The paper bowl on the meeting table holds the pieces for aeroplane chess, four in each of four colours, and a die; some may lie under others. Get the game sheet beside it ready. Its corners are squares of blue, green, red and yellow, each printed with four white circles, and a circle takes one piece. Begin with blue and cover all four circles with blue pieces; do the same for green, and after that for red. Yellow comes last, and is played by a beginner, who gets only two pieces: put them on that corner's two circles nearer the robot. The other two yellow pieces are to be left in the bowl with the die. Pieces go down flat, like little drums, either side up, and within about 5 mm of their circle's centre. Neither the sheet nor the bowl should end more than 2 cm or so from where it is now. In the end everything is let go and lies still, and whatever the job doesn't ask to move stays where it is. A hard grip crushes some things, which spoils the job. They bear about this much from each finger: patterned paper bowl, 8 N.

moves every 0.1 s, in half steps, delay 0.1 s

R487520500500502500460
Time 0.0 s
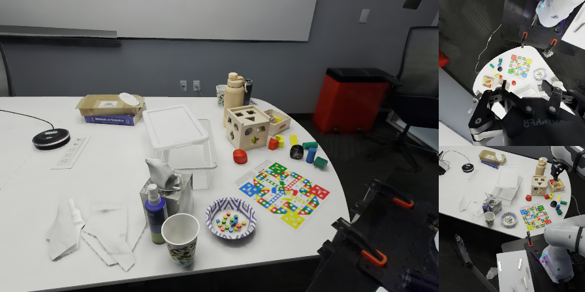C534 R587507376503599516447516417086e660453273

R473542500500502500460
R450578501499506502460
R430606500498510504460
R417626499496516503460
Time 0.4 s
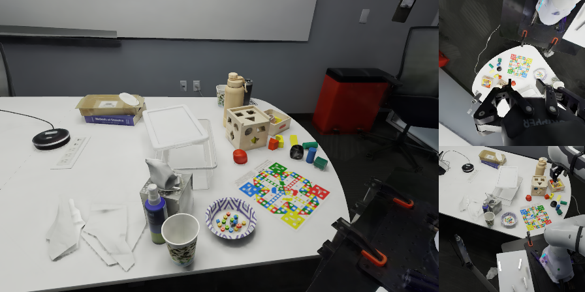C534 R582515376503599516446515417055e658451275

R411634498495520504464
R408636499494522503473
R410636500493524505483
R410636500493524505493
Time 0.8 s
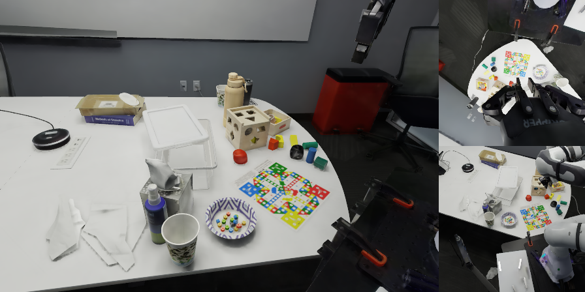C534 R570534376503599514438513422018e650444283

R410636500491524504500
R408636499491524504500
R407638501489524503500
R404638502489524503500
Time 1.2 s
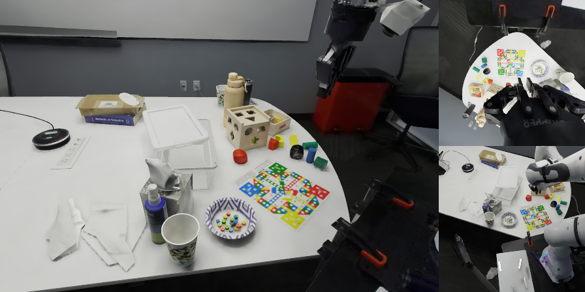C534 R557554376501599511430509429018e635437297

R403638504489526503500
R398636505489526503500
R394636508488526501500
R392636509488524501500
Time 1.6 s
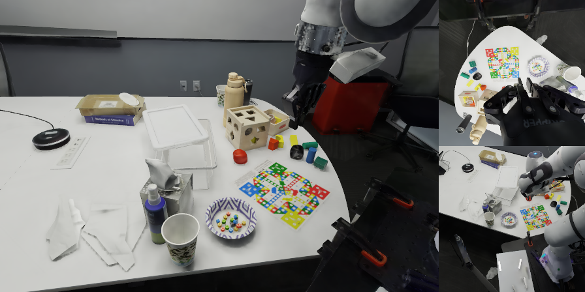C534 R546574375501600507423505437018e616435314

R389638510490524502500
R388640511490524502500
R390640512493524501500
R388638511496522500500
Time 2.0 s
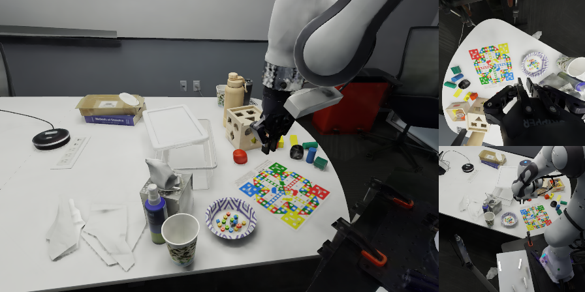C534 R532593374500600501416501446018e596442330

R387638513496518500500
R391630515498514499500
R396622518500510500500
R413600520503506499500
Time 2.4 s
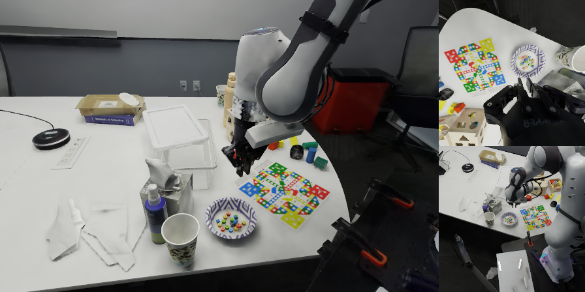C534 R517611374500600499412499452018e579454341

R428580521
R453550521
R472524519
R484508517
